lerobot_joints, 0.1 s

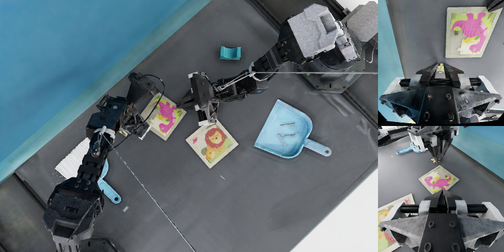R joints -20 26 44 14 -38 -5, 189 -42 16, 43 73 -52, 86 -50 1, 0. L joints 35 29 6 -1 55 23, 254 102 16, -1 0 -100, -98 -22 1, 16. Camera -37 123 1396, 12 -10 -99, -67 -74 0
{"right_j1.pos": -19.6, "right_j2.pos": 26.3, "right_j3.pos": 43.7, "right_j4.pos": 14.1, "right_j5.pos": -38.4, "right_j6.pos": -5.3, "right_grip.pos": 0, "left_j1.pos": 35.3, "left_j2.pos": 29.0, "left_j3.pos": 5.5, "left_j4.pos": -0.6, "left_j5.pos": 55.2, "left_j6.pos": 23.3, "left_grip.pos": 23}

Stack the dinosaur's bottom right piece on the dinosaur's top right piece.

{"right_j1.pos": -19.6, "right_j2.pos": 26.1, "right_j3.pos": 43.5, "right_j4.pos": 14.3, "right_j5.pos": -37.0, "right_j6.pos": -5.4, "right_grip.pos": 0, "left_j1.pos": 34.3, "left_j2.pos": 28.6, "left_j3.pos": 3.5, "left_j4.pos": -0.7, "left_j5.pos": 56.1, "left_j6.pos": 22.6, "left_grip.pos": 23}
